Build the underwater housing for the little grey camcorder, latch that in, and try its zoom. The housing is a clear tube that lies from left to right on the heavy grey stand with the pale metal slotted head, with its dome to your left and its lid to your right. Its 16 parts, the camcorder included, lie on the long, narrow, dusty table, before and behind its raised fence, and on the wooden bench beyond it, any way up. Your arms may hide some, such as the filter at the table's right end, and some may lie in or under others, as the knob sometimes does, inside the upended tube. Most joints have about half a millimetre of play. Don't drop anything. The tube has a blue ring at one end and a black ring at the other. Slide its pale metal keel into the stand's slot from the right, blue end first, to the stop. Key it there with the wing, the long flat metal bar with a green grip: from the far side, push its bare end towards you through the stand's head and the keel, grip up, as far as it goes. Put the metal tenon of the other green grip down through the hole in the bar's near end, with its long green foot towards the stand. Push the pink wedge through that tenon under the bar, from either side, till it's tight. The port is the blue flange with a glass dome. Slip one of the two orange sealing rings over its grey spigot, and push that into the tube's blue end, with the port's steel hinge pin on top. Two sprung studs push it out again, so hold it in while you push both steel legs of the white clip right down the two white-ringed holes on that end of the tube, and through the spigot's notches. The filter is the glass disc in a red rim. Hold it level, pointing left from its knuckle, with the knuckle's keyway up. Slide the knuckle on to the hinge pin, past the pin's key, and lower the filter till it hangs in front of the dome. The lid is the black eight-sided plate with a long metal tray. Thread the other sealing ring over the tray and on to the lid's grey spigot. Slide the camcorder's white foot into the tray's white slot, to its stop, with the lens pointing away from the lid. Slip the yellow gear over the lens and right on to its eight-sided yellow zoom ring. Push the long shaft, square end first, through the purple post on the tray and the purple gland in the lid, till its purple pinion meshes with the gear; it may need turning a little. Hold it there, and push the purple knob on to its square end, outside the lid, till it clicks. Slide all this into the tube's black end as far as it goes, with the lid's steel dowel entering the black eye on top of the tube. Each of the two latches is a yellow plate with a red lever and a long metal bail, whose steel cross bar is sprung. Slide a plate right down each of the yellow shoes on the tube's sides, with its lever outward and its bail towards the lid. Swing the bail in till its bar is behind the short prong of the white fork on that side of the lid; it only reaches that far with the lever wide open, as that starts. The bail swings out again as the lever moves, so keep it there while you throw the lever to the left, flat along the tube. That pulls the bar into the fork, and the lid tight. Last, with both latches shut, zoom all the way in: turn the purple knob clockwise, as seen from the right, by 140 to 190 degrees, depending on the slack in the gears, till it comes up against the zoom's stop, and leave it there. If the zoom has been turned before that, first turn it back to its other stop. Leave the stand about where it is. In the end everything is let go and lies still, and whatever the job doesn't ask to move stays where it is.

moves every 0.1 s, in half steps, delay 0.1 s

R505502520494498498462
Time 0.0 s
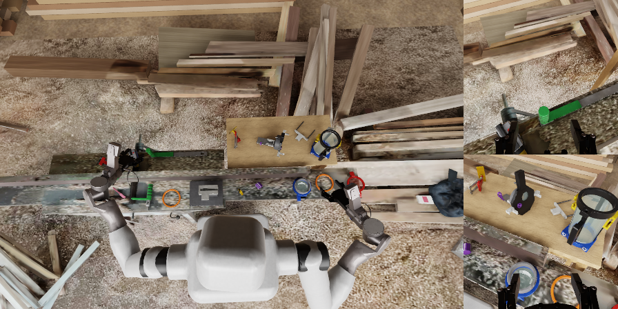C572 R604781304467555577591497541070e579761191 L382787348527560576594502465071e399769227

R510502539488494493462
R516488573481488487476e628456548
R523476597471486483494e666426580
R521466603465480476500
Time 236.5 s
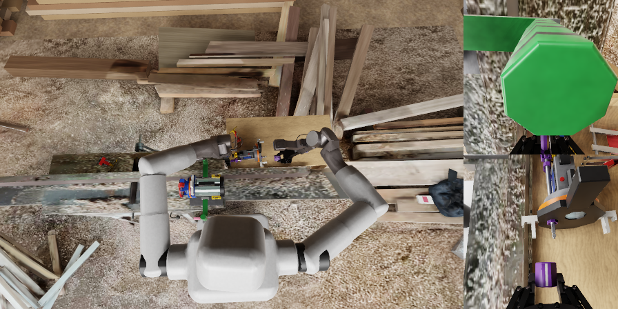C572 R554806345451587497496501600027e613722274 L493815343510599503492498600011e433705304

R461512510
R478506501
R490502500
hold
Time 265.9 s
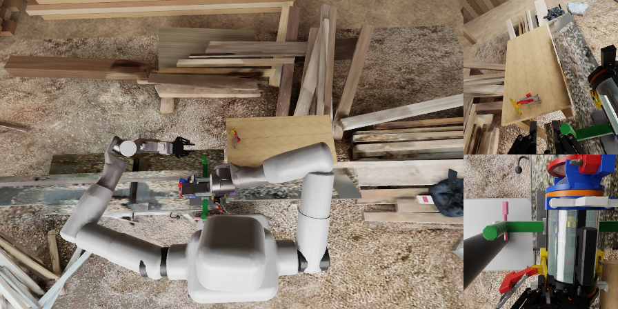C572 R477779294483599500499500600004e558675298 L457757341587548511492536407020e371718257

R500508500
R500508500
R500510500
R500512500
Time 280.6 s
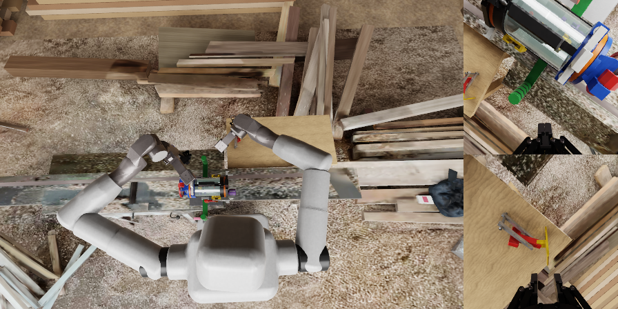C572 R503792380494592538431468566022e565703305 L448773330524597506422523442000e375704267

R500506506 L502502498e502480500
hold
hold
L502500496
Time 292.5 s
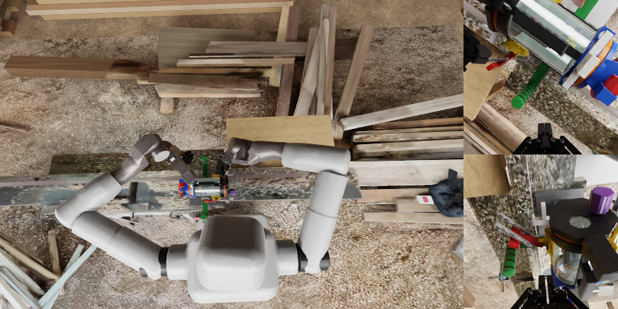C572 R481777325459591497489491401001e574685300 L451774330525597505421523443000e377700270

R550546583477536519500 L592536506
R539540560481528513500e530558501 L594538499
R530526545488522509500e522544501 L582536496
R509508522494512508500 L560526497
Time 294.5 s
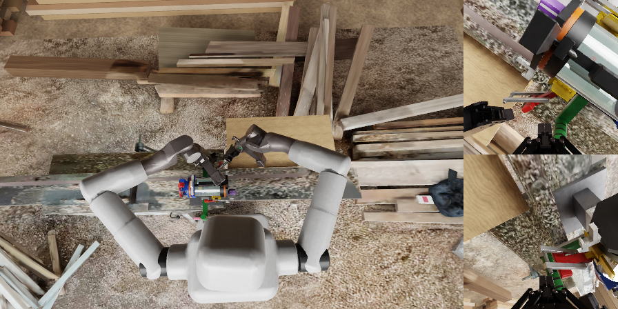C572 R486791340446584495467473410000e580700301 L476784330524597504421522442000e391699286

R517504483 L496500502
R527502475
R532500463 L518500499500500498500
R530498455 L538500498500500494500
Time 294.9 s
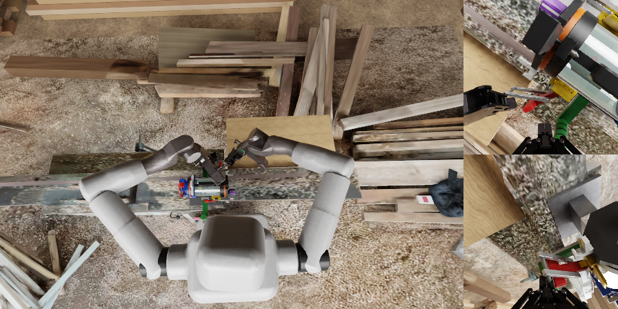C572 R489792336446584495467473410000e583701300 L477784331525597504422522442000e392698287

R520498453 L550504496500500494500
R512498459 L550508496500500494500
R505498470 L536522498
R503500478e516510493 L518534499
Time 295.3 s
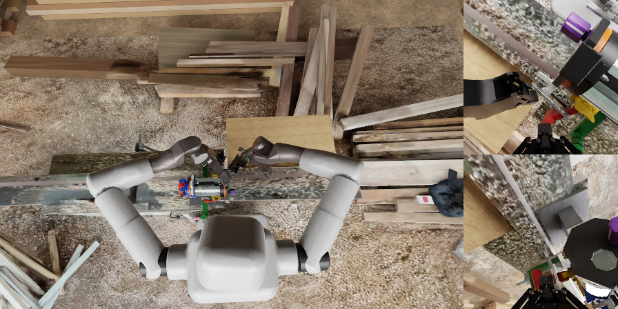C572 R493792328446584495467473410000e590700297 L486785330529596505423526442000e396699290

R502500490e510510494 L508540500
R500500494 L508542498
L504530498
L500518498
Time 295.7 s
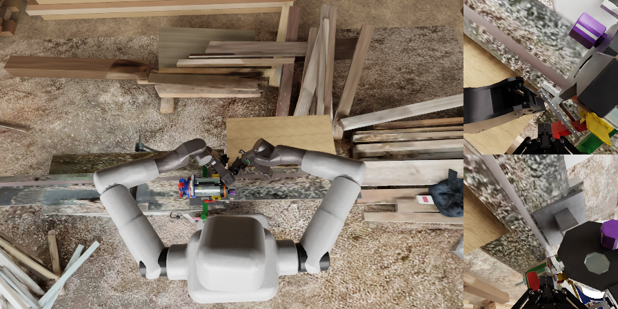C572 R493792326446584495467473410000e592701296 L489792330529595505423527442000e399702292

R498500500 L487508511
R496500500 L477504521
R492502500 L465502522500500502500
R488502499 L457502520500500506500
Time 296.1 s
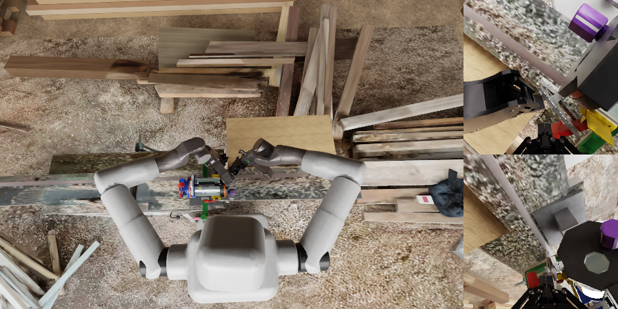C572 R493792326446584495467473410000e591701296 L487793332530595504422527443000e399703292

R488500499 L451502514500498506500
R488500499 L452502508500498506500e477504483
R492502500 L450502498500500506500
R494502502 L459500488500500504500
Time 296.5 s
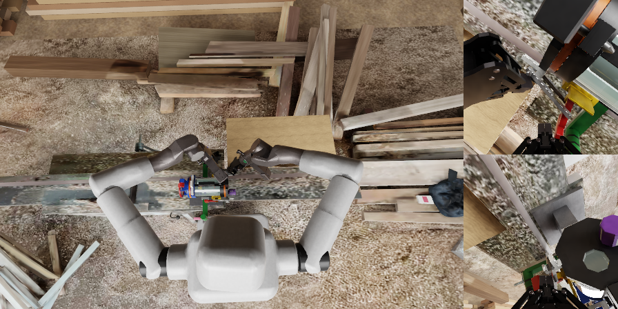C572 R490792325446584495467473410000e590701297 L478793335526597504422523442000e395703289

R496500506 L461500482
R498500510 L463502480
R507488512 L471504481
R515476513 L479504481
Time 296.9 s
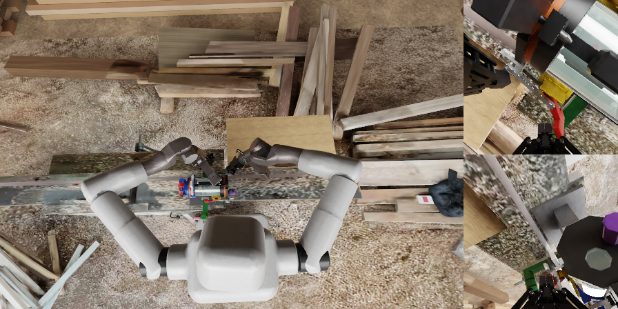C572 R490791326446584494467473410000e590701297 L472793332525597504422523442000e390702285

R521468513 L483502481
R522466509 L485502481
R512478503 L489502487
R504492502 L494502494
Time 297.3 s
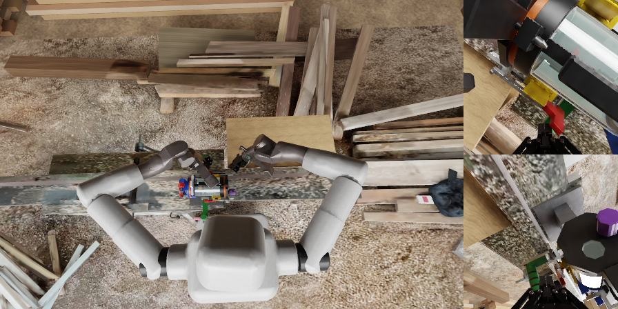C572 R494786328446584494467473410000e592699295 L469793329525597504422523442000e387702283

L496500498
L496500498
L496502498
L496502498
L496502498
L496502498
L496502498
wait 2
L498500496
L496500494
L496500492
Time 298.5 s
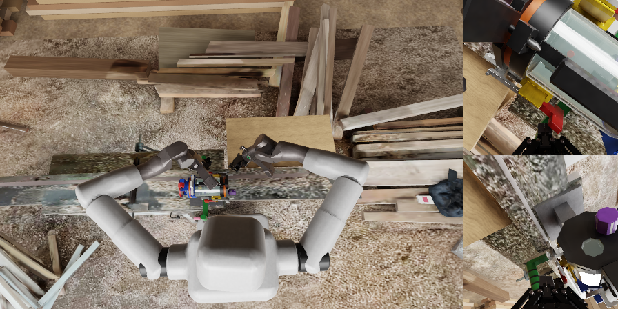C572 R494785328446584495467473410000e592698295 L468793328524597504421522442000e387702282

L496500492
L498500492
L498500492
L498500494
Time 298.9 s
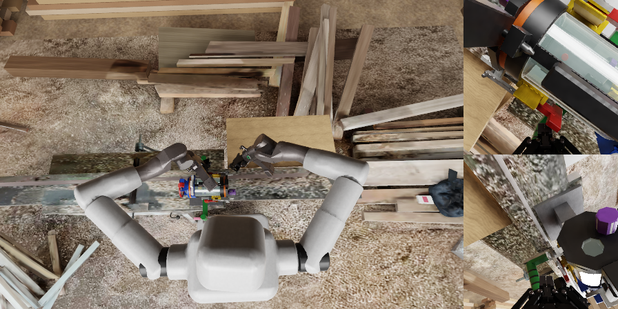C572 R494785328446584495467473410000e592698295 L468793327524597504422522442000e386702281

L500500494
L500500496
L500502496
L500502496
L500502496
L500502496
L500500496
L500500496
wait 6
R506496498488506509538 L498490504
R512490495477514521538 L496480510
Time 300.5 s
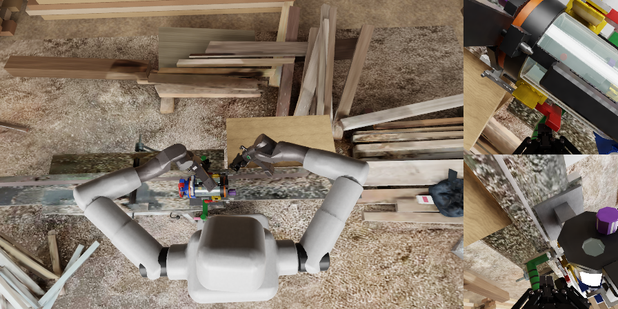C572 R494785327445583493467471410005e593699294 L467793326524597504422522442000e385702280

R526496495464524530528 L483462511
R533498488456528536509 L473446511
R539510484454530536500 L446440507
R541516476452528538500 L424440508
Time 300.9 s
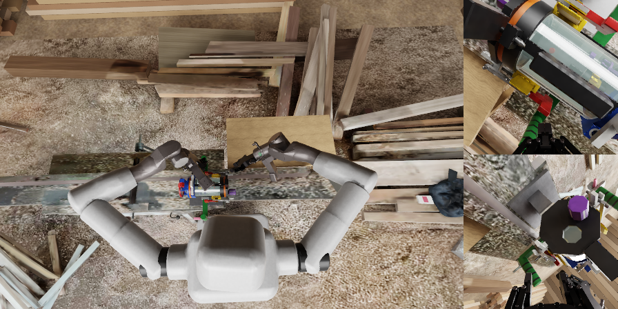C572 R498782325425564484465441427037e601705289 L462786325524597502421521443000e382699277

R540526466450528538500 L416446508504498500540
R538532460450530536500 L422448506504498500540
R531538445450530536500e532568452 L442460507504496498535
R525542437452528538500e526570451 L457470510504496498515
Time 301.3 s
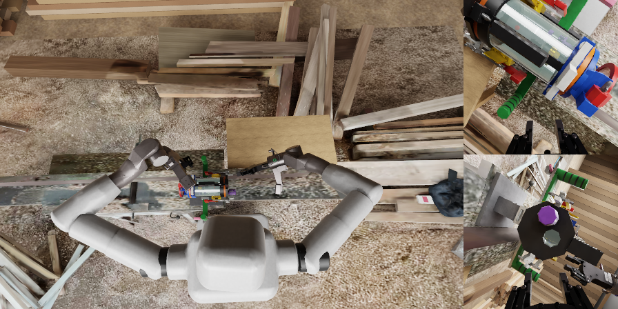C572 R505785318407534484475412460038e608716281 L447776324523597502420520443035e375698265

R514544427452526536500 L480482509504498498505
R506548420454526532500 L493490512e500482496
R499538432465518524500 L499494512e504478502
R495530444475510517500 L496496510
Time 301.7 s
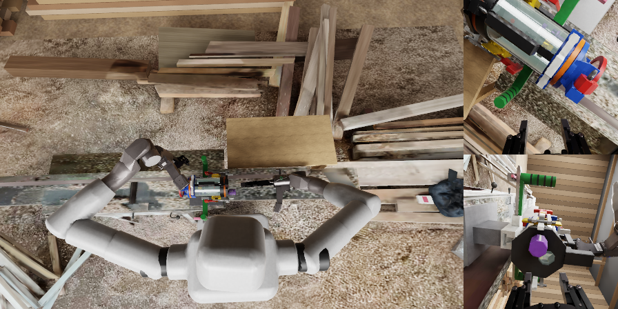C572 R507792305400505496495400492038e611728274 L443774324525597503421522442045e373697261

R495514474490506508500 L500496510
R497510488 L500496510
L500496510
L500496510
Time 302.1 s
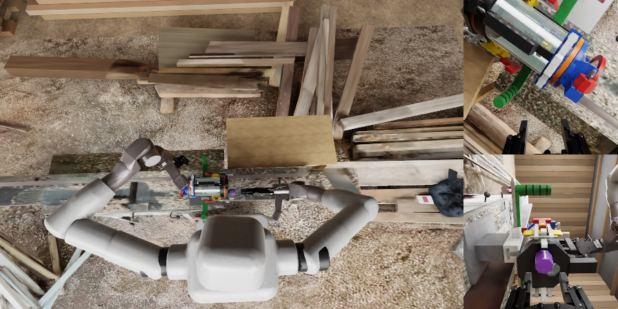C572 R506794300400500499500400500038e611731272 L443774324524597503421522443045e373696261

L500496510
L500496510
L500496506
L500498504
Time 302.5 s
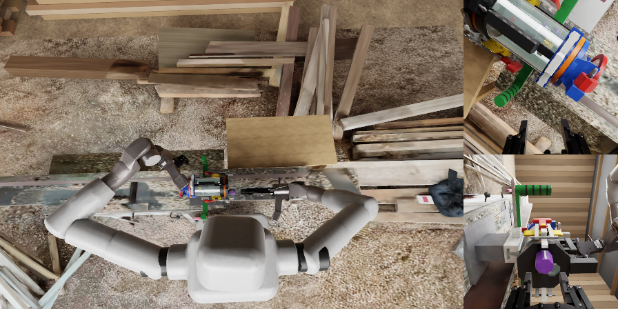C572 R506794300400500500500400500038e611732272 L443774325524597503421522443045e373696261

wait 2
R488500501494500500500
R474498501490500500500
R466496498494498502500
R466498498
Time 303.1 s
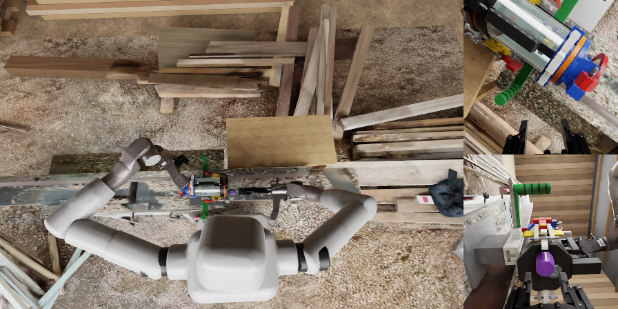C572 R503794300400500500500400504038e610732273 L443774325524597504421522442045e373696261

R472500499
R478500499
R486500499498500500495
R494500498498500500495
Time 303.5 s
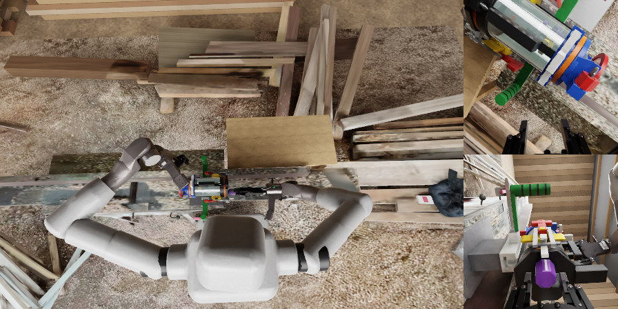C572 R498794300400500500500400505037e608734275 L443773325524597504421522442045e373696261

R500500498500500500490
R500500498500500500490
R500500500500500500490
R500500500500500500490
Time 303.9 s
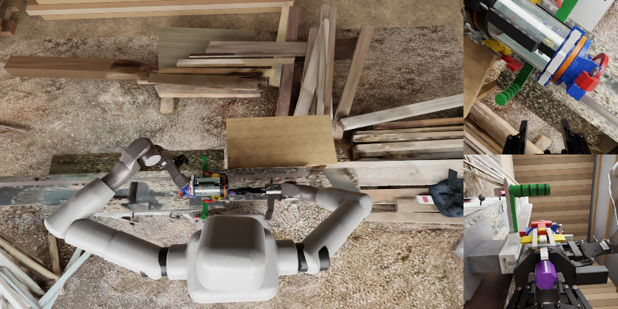C572 R498794300400500500500400505028e608734275 L443773325524597504421522442045e373696261

R500500500500500500495
R500500500500500500495
R500500500500500500495
R500500500500500500505
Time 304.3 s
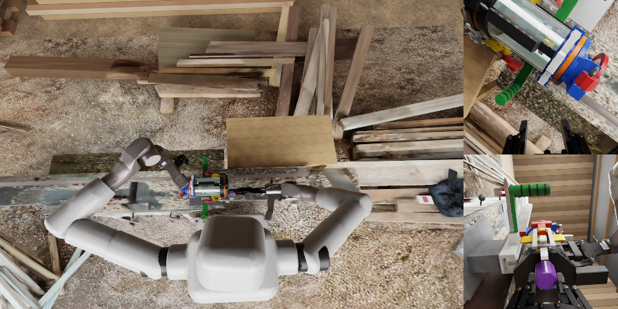C572 R498794300400500500500400505028e608734275 L443773325524597504421522442045e373696261

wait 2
R500500500516500501500
R500500500532500500500
R502500498536500500500
R502500498536500500500
R502500498536500500500
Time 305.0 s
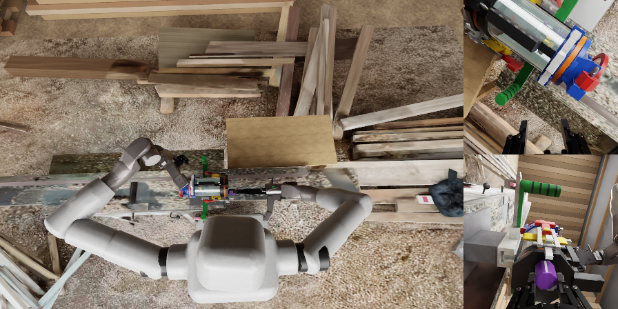C572 R497794300400500500500402482028e608734274 L443773325524597504421522442045e373696261

R502500500536500500500
R502500500536500500500
R502500500536500500500
R502500500536500500500e505510488
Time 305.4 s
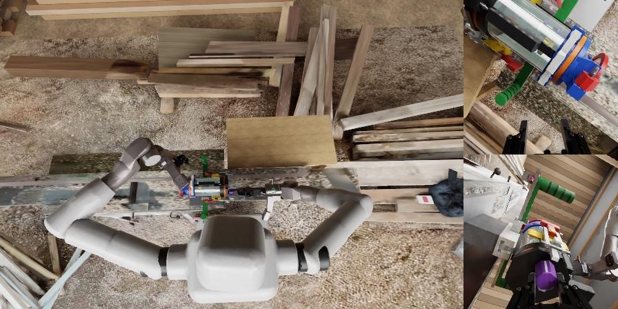C572 R498794300400500500500410456028e609734274 L443773325524597504421522442045e373696261

R502502500536500500500e505510486
R500500500500500500500
R500500500500500500500
R500500500512500501500
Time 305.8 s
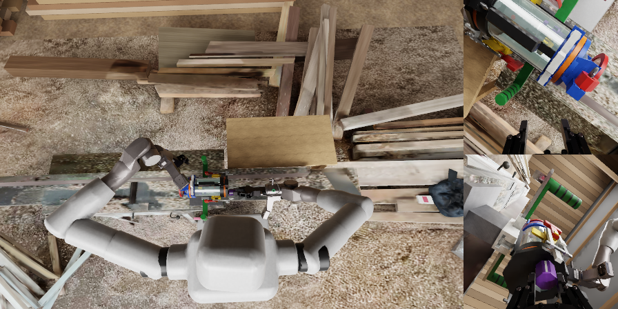C572 R498794300400500499500417444028e609735272 L443773325524597504421522442045e373696261

hold
hold
hold
R500500500488500499500
R500500500476500499500
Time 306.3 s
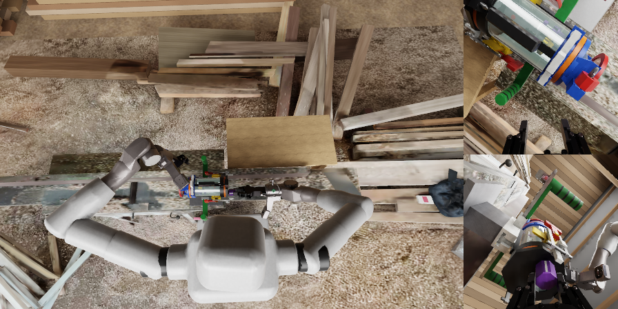C572 R498794300400500499501418442028e609735272 L443773325524597504421522442045e373696261

R500500500464500500500
R500498500458500502500
R502500500450498502500
R500500500442498499500
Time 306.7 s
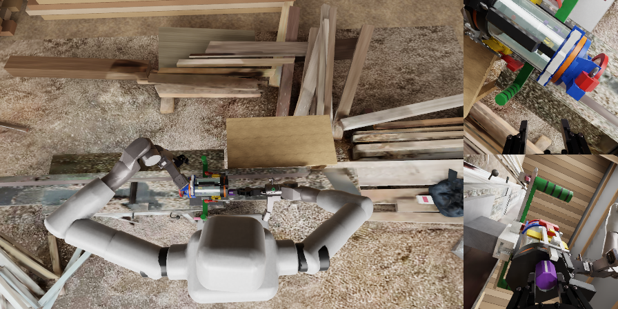C572 R498794300400499500501405468028e609735272 L443773325524597504421522442045e373696261

R500498500442500499500
R500498500444500501500e502508490
R500500500442500501500e502510490
R500500500442500501500
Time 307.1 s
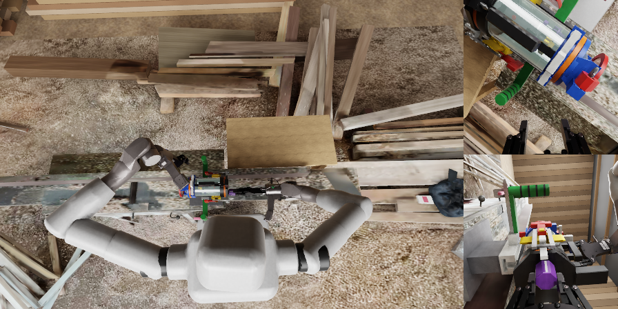C572 R497794300400499500501401512028e609736272 L443773325524597504421522442045e373696261

R500498500442500501500
R500498500442500501500
R500498500442500501500
R500498500442500501500
